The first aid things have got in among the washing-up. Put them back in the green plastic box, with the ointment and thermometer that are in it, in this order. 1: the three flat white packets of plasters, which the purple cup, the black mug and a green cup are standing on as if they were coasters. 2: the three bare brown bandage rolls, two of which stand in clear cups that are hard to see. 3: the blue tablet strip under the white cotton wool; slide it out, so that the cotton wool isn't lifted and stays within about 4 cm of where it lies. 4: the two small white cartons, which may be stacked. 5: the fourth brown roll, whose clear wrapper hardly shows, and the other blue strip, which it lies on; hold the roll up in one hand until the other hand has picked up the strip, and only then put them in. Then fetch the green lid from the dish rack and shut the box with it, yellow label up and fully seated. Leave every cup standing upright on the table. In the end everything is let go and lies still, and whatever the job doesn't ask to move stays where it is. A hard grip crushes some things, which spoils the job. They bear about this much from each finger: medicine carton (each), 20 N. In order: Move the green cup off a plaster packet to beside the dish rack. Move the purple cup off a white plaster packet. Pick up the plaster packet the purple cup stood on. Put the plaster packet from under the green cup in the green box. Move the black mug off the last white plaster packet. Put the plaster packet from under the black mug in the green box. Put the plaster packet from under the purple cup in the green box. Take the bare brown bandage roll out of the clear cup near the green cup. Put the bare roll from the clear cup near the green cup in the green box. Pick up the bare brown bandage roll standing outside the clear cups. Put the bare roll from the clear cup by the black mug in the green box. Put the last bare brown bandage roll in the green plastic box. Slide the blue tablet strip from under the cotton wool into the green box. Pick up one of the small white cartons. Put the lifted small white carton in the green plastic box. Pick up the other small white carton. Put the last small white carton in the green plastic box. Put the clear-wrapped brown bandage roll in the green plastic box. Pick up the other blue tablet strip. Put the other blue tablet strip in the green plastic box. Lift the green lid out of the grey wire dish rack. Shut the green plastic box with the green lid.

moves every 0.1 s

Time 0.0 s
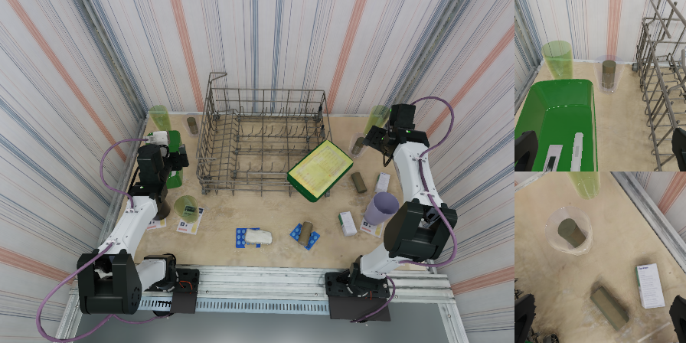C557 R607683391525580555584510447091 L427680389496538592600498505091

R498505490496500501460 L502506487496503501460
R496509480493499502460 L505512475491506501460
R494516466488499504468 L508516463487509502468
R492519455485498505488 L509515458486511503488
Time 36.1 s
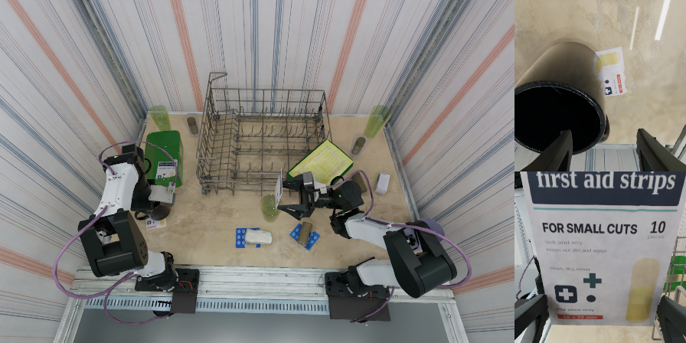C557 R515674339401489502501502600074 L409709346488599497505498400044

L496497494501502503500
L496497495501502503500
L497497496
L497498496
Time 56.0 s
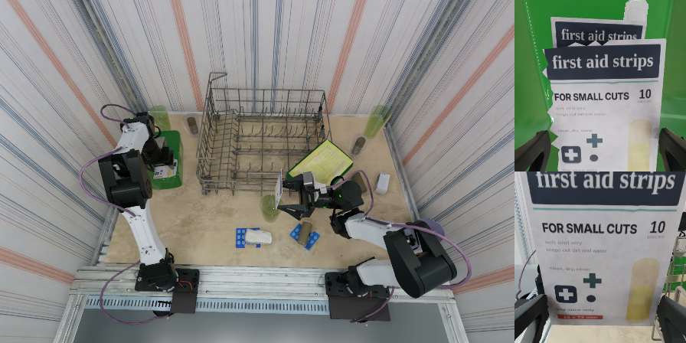C557 R515674339401489502501502600074 L409721392503600500599497512074

L497515500498502502500
L497512499497502502514
L498510497497502502508
L498510497496502502500
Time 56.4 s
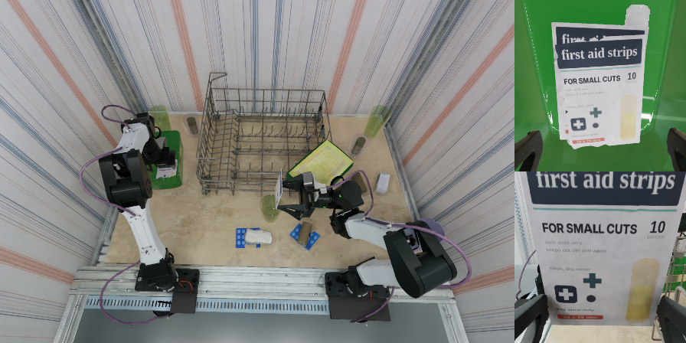C557 R515674339401489502501502600074 L409722393503600501599497512083

L498510497496502502500
L498510496496502502500
L498510496496502502500
L498510496496502502500
L498496496498502502500
L498482497499502502500
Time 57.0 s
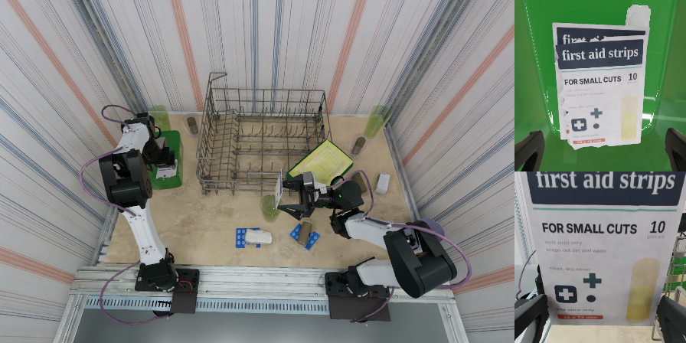C557 R515674339401489502501502600074 L409722393502600500599498512082

L499459496502501502500
L499436496504501503500
L508427486508505500500
L517424473512508498500
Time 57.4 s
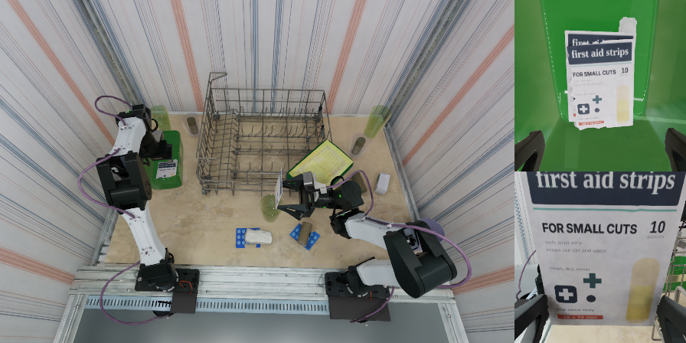C557 R515674339401489502501502600074 L409710393501600506599498511082

L526440460511511494509
L531459456510512492509
L534476458508513490505
L526486472506511491500
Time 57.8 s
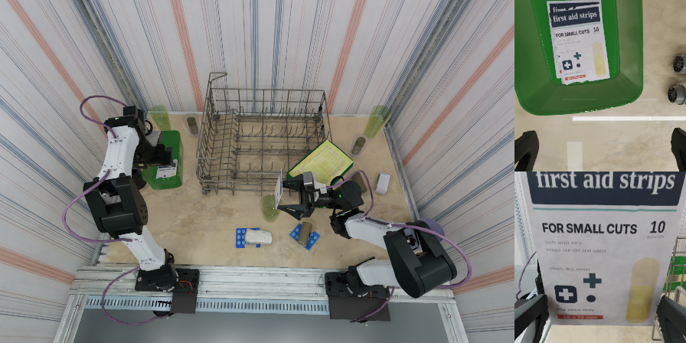C557 R515674339401489502501502600074 L415697379508599514600492501090

L527484478509511491500
L528480477511512491500
L533478470513513490500
L526477479512511492500
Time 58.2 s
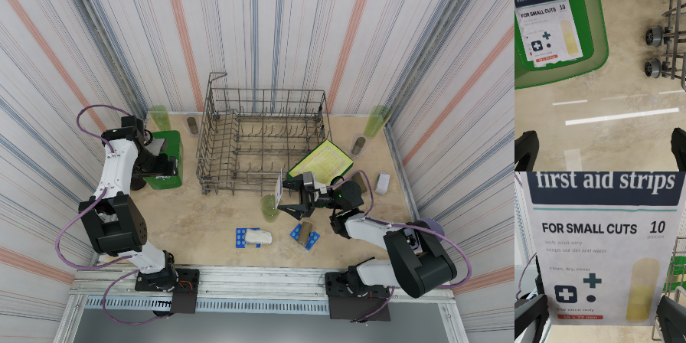C557 R515674339401489502501502600074 L422695369516597518599485492090

L527477481513511492500
L529480478512512491500
L533482470512513490500
L528481478511511492500
